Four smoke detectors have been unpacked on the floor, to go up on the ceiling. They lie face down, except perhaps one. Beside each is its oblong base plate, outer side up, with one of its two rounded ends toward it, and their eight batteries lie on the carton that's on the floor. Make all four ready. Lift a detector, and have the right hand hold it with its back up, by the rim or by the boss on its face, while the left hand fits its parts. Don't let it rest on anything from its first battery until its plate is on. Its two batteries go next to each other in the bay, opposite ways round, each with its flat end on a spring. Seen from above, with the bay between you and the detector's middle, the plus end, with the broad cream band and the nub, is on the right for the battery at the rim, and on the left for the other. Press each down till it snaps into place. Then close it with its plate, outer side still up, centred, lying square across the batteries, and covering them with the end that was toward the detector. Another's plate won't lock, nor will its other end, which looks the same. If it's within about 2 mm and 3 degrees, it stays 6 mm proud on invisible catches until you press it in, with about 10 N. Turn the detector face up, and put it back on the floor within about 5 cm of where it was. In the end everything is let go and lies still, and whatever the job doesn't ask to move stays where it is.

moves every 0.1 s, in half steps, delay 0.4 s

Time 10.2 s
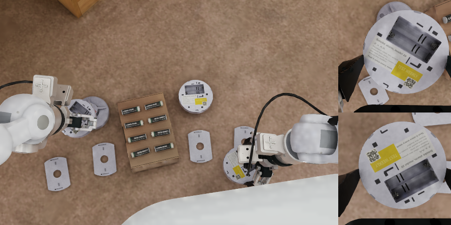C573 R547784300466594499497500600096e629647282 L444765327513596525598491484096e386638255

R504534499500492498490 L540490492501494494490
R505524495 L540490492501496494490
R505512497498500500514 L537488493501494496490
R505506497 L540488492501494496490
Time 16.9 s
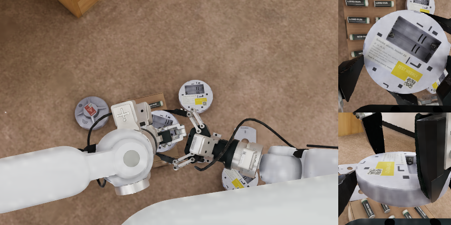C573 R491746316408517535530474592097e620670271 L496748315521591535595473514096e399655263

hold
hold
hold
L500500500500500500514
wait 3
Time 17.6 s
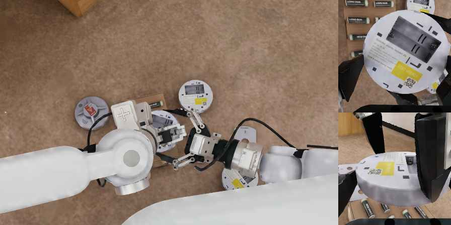C573 R491746316408517535530474592097e620670270 L496748315521591535595473514096e399655263

hold
hold
hold
hold
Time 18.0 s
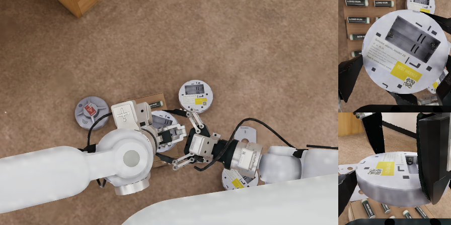C573 R490746316408517535530474592097e620670270 L496748315521591535595473514098e398655262

L498484484
L497470469
L494456471
L487452482
R500498500498500502490 L467470501504514501460
R500500500496502501490 L456490512508530503460
R500500498494502501490 L441508517509532505460
R500498498493500503490e502506486 L445512518507532505461e465468452
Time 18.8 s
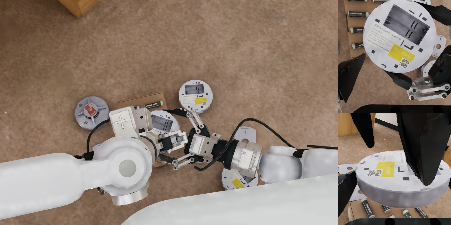C573 R490746316408517535530474592097e620670270 L496741310522591535595472514098e396652260

R500498498493500503490e502506484 L439516519507530505473e469472453
R504500503493502503490 L440514521510530503486
R502502500491502503490 L437518519509532505500
R502502500491502503490 L439520519509532507500
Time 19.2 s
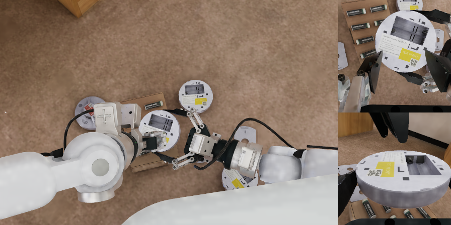C573 R490746316408517535531477592097e620671270 L490738311530589534595472490052e388644254

R500500500493502503490 L438524521511530506500
R500500500493502503490 L440528519511530506500
R500500498493500503490 L443540514509530507500
R500500498494500501490e502506484 L451544515509532505500
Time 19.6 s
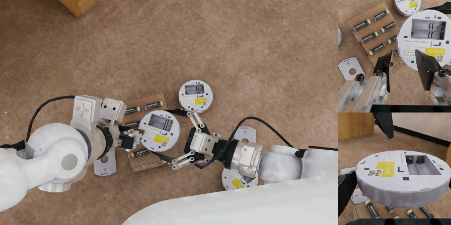C573 R490746316408517535532481593097e620671268 L482739314537587532591474467032e383639247

R500500500494502501490e503508482 L464550511511532506500
R500498502493504503490 L474554510511530506500
R498498498491502503490 L487556504510532503500
R498498498491500503490 L485556506511532506500
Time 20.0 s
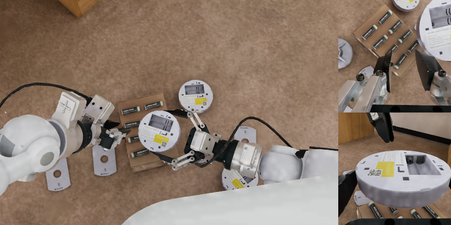C573 R490746316408517535533486593097e620671268 L474745317544585528577480440032e381635244

R498496498493500505490 L485556506511532506500
R500496502493502503490e500506486 L489556504510532503500
R502500502494502501490e500508484 L489556506510530503500
R500498500493502503490 L489552506510526503500
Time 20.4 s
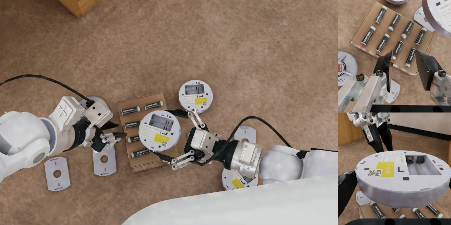C573 R491746316408518536535490593097e620672266 L472753317549584524562486423032e383636248

L487538504508518503500
R498498498497500504490 L487532504506512503500
L491528505504508503500
R500500500496500501490 L491526503502506502500
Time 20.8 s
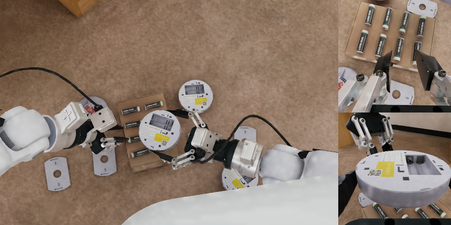C573 R491746317408518536535495593097e621673264 L473762318554582518540493409032e387640255

Re500506486 L491522503502506502500
Re501508482 L491522503504506503500e506516499
L493520503504504501500e506516499
L493518505502504500500
